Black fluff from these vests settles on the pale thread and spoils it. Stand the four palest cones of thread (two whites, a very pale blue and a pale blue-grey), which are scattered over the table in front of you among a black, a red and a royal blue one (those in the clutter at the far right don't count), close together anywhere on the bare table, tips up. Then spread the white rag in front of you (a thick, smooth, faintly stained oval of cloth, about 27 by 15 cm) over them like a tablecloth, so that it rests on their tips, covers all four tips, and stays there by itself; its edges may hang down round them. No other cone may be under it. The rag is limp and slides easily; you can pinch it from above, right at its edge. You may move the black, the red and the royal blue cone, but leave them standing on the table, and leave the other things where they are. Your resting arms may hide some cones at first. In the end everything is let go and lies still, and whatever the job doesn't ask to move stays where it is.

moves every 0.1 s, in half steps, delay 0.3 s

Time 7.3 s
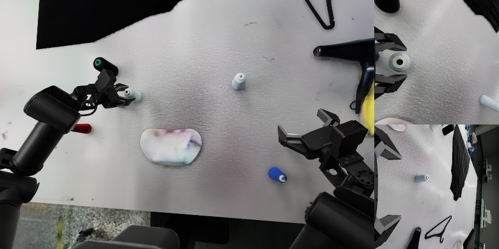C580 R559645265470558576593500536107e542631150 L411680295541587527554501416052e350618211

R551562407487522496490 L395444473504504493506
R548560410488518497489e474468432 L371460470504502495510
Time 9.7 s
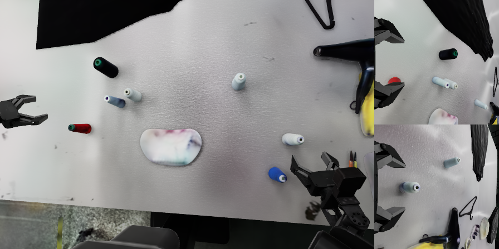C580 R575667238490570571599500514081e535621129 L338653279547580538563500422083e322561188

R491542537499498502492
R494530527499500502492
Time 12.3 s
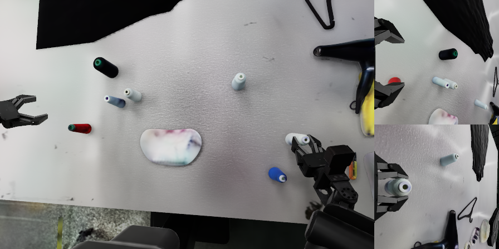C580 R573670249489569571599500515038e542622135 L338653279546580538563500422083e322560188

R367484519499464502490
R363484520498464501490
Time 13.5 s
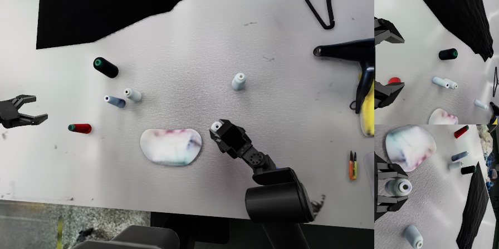C580 R496662260446570546566501576038e555625158 L338653279546580538563500422083e322560188

R361498517502466499490
R361500517502468501490
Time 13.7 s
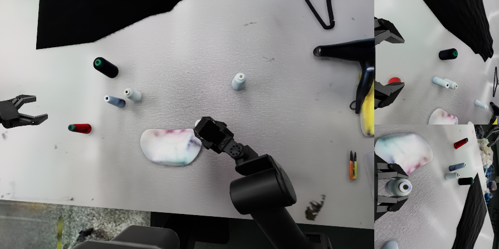C580 R482662262440570539556501583038e554628170 L338653279546580538563500422083e322560188

R365502519502470501490
R366504517500472500490
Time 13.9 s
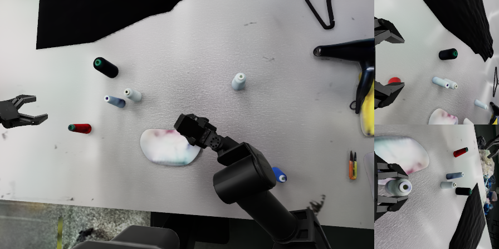C580 R468662263436570532546500589038e550630181 L338653279546580538563500422083e322560188

R370508518500476500490
R373510519502480501490
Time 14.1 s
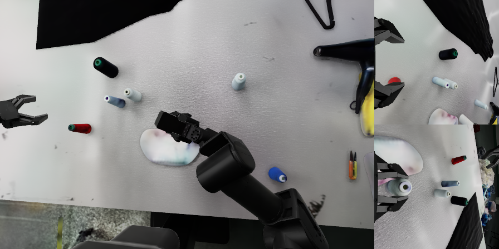C580 R454663265433570526536500593038e544632191 L338653279546580538563500422083e322560188

R378516518500482500490
R380520519500486500490
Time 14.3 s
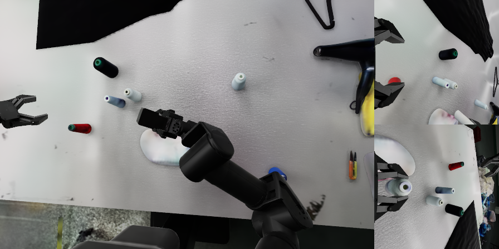C580 R441664267431570520528500596038e537633200 L338653279546580538563500422083e322560188

R383522522501490498490
R384524520501490498490
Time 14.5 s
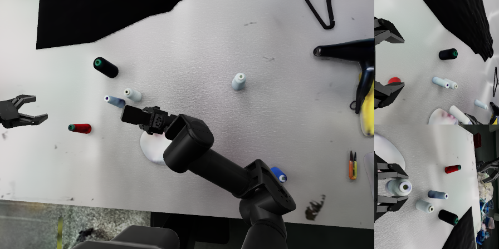C580 R429665268430569516522500597037e528633207 L338653279546580538563500422083e322560188

R390522520500490500490
R397526517500492500490
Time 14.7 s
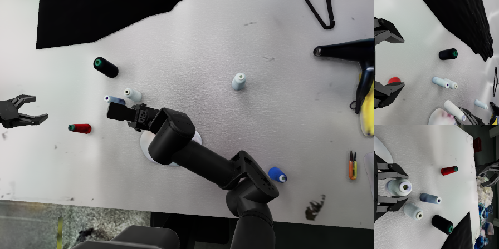C580 R417668271429569513519500598037e518633212 L338653279546580538563500422083e322560188

R431536513
R465544506e477482522
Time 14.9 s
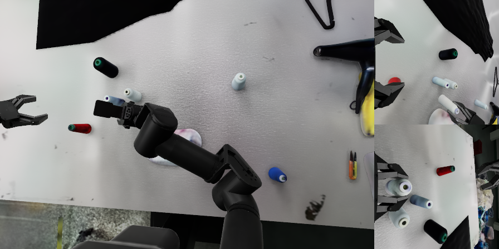C580 R405670273429569511515501599037e509631216 L338653279546580538563500422083e322560188

R491544503e499486518
R501534504
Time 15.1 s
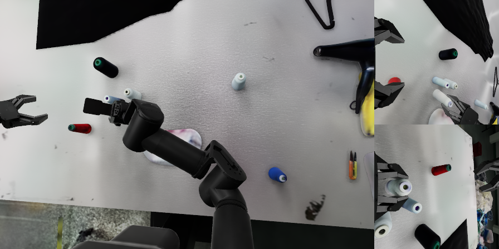C580 R397673274428569510514500599037e503630218 L338653279546580538563500422083e322560188

R502520501501498498514
R501508498501498498513
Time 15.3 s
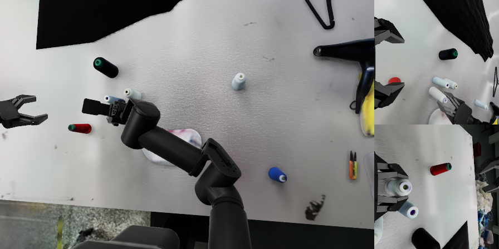C580 R395677274428569510514501599037e501629219 L338653279546580538563500422083e322560188

R499500498501500498511
Re507492511
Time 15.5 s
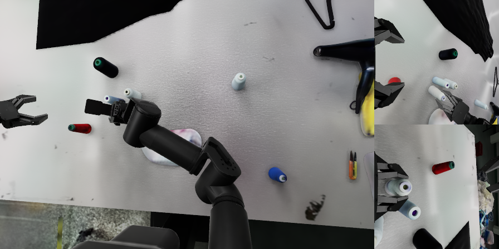C580 R396680275429569510514500599038e501628220 L338653279546580538563500422083e322560188

Re507492511
R503502503
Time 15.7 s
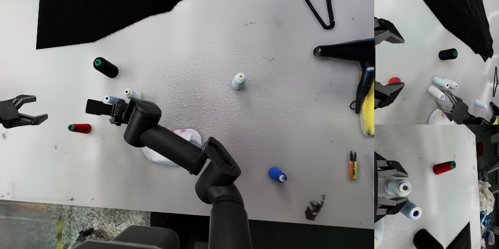C580 R396680275429570510514500599048e501628220 L338653279546580538563500422083e322560188

hold
hold
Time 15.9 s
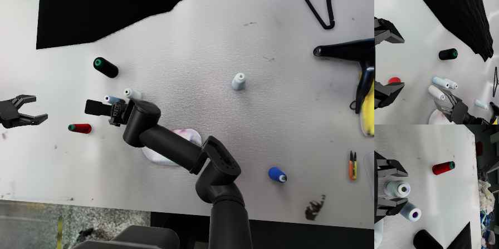C580 R395679275429570510514500599049e502628221 L338653279546580538563500422083e322560188

hold
hold
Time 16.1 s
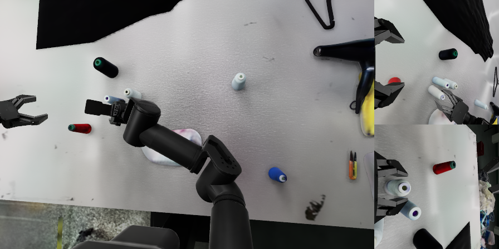C580 R395679275429570510514500599049e502627221 L338653279546580538563500422083e322560188

hold
hold
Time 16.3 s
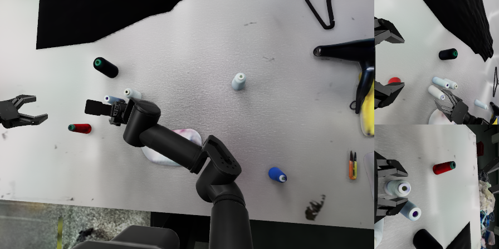C580 R395679274429570510514500599049e502627221 L338653279546580538563500422083e322560188

hold
R513482500
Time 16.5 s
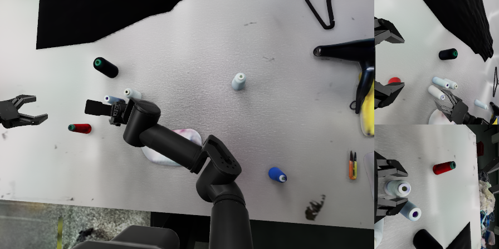C580 R395679274429570510514500599049e502627221 L338653279546580538563500422083e322560188

R525462499
R557446504502504501500
R583440508502508501500
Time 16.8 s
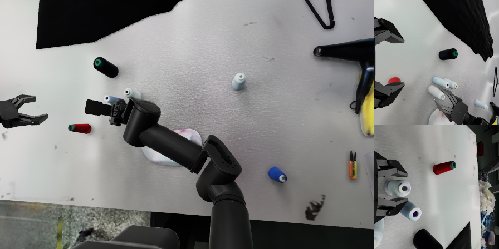C580 R397679274429570510514500599049e503627221 L338653279546580538563500422083e322560188

R613456515502512501506e599500490
R626470519501516502506e605498477
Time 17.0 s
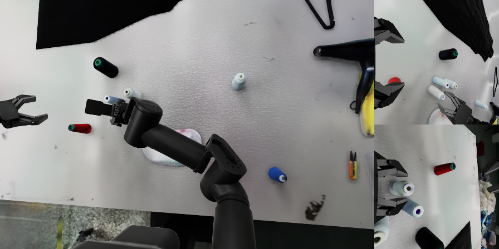C580 R401674274430570510515500599049e509627221 L338653279546580538563500422083e322560188

R639482524500520500508
R637482522500520500505
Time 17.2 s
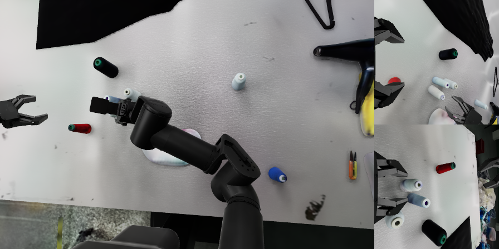C580 R412669275430570513518500598050e518627220 L338653279546580538563500422083e322560188

R637484524500528500507
R637490524499534498506
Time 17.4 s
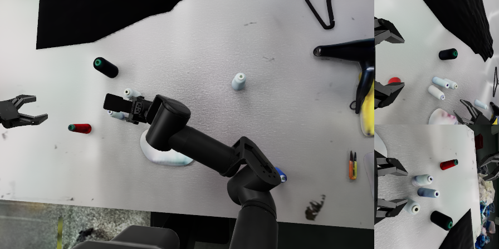C580 R427667278431570518525500597055e528627217 L338653279546580538563500422083e322560188

R636494519498540499508
R637496522500546500505e534520414
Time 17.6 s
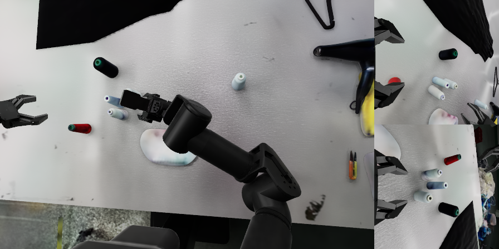C580 R441665280434571525534499594059e537627212 L338653279546580538563500422083e322560188

R640502519500552500507e515528408
R639504518498556501505
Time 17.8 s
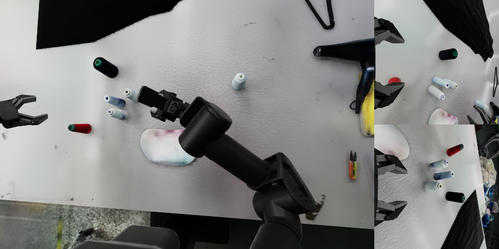C580 R455665283438571533547499588063e543628205 L338653279546580538563500422083e322560188

R637506516498560501508
R639506518499564502506
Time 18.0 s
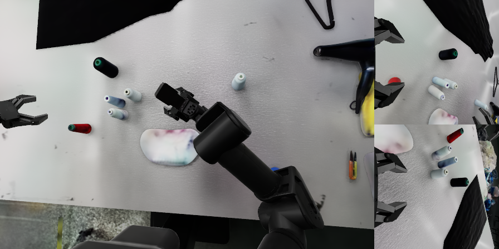C580 R470665286446571545563499578067e545630197 L338653279546580538563500422083e322560188

R637508518498566501507
R640510519498568501505
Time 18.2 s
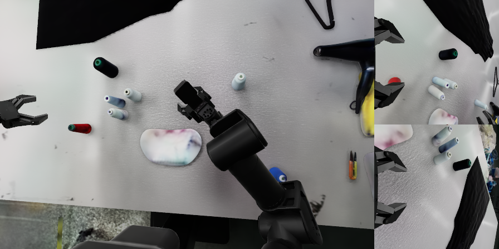C580 R484665288457572555578499563071e543633189 L338653279546580538563500422083e322560188

R630508518499566502507
R625512514499564504505
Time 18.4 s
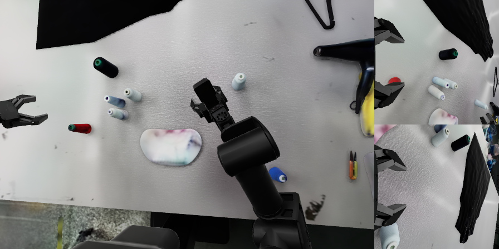C580 R498666290472572563591499542075e538637184 L338653279546580538563500422083e322560188

R589510510499546504505
R560506507499532502500
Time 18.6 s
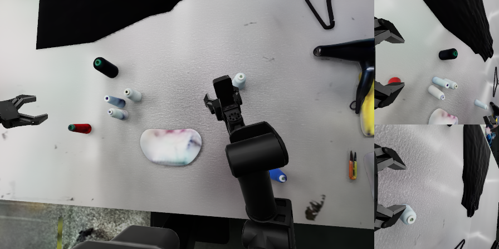C580 R513667292488572568598499519079e531640181 L338653279546580538563500422083e322560188

R529500507500516500500e496500505
R510500501e510498501
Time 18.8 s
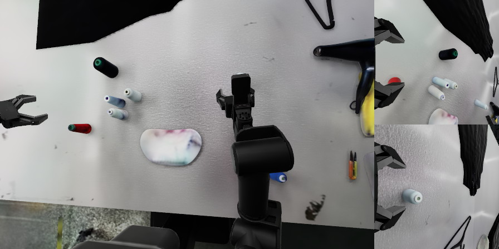C580 R523668293499573569600500501082e525641181 L338653279546580538563500422083e322560188

R508500500
hold
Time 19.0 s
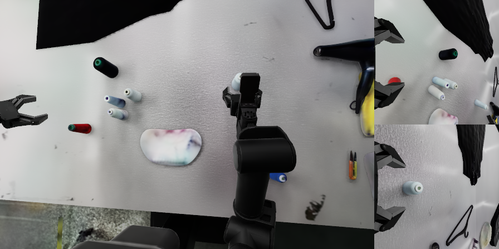C580 R525668294503573569600500495083e523642181 L338653279546580538563500422083e322560188

hold
hold
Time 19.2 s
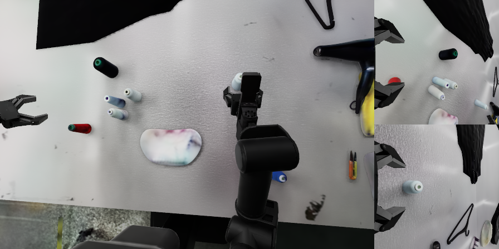C580 R526668294504573569600500495083e524641181 L338653279546580538563500422083e322560188

R501512511
R500526523
R497546539499498502490
R499558552499498502490e527490529
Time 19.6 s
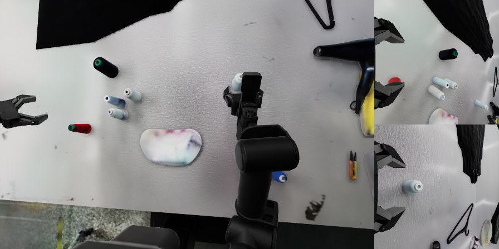C580 R527669295504572569600500494083e524641182 L338653279546580538563500422083e322560188

R501554546498498499487e528488531
R503546538499500498492
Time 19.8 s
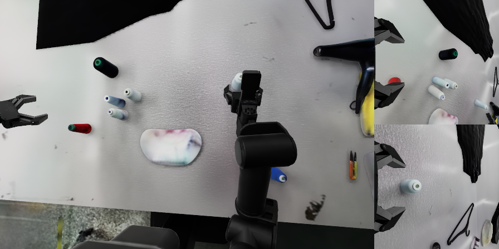C580 R526673299503572569600501494081e525641184 L338653279546580538563500422083e322560188

R498532529500500500494
R497524518
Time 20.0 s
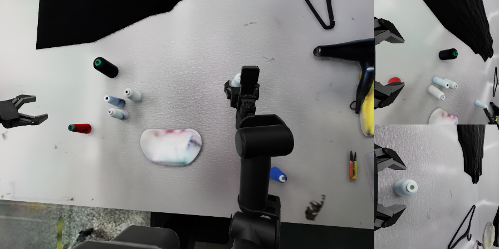C580 R527679304503572569600501495073e527640187 L338653279546580538563500422083e322560188

R499510510500498500460e514494508
R499502504498498499460e513496504
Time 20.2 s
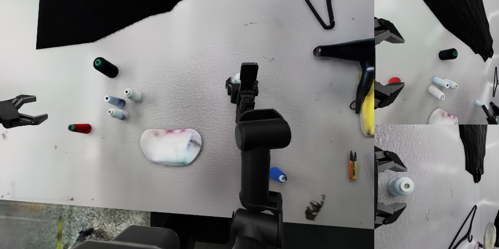C580 R527683307504572569600501494068e528640189 L338653279546580538563500422083e322560188

R502500501499500498460
R498500499501500498460
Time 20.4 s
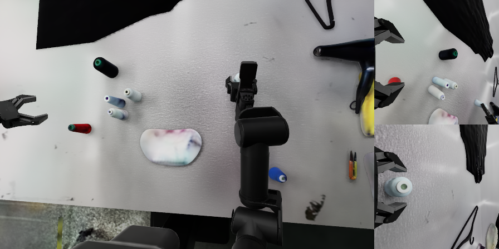C580 R526684308503572569600501495057e529639190 L338653279546580538563500422083e322560188

R496500499500500500460
R496502499500500500460
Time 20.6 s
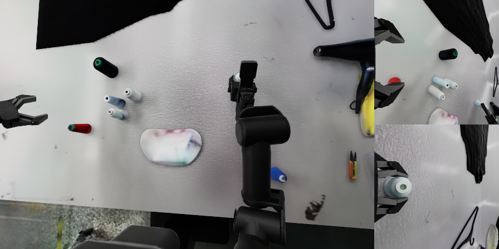C580 R527684308503573568600500495044e529639190 L338653279546580538563500422083e322560188

R498480499
R498458499
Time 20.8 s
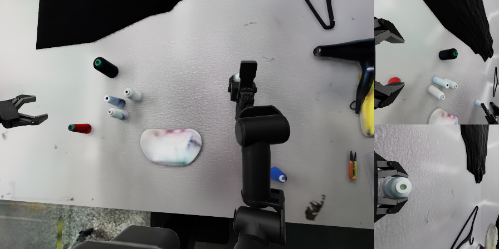C580 R527684308504573569600500495044e529639190 L338653279546580538563500422083e322560188

R501444504
R503444505
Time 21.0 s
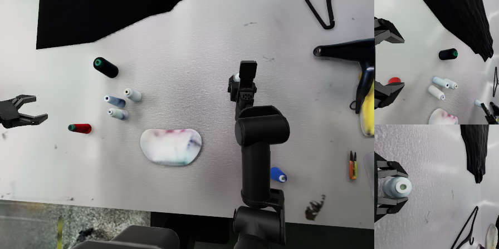C580 R526684307504573568600500495044e529639190 L338653279546580538563500422083e322560188

R503466505e514494508
R503486505e516494503
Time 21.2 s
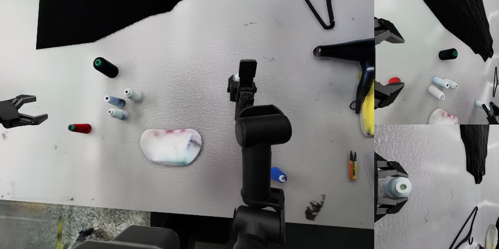C580 R526678307503573568600500495044e529639191 L338653279546580538563500422083e322560188

R508500502
hold
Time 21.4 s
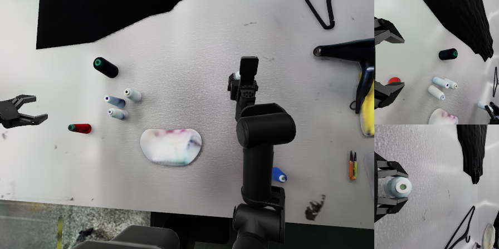C580 R526674308503573569600501495044e530638192 L338653279546580538563500422083e322560188

hold
hold
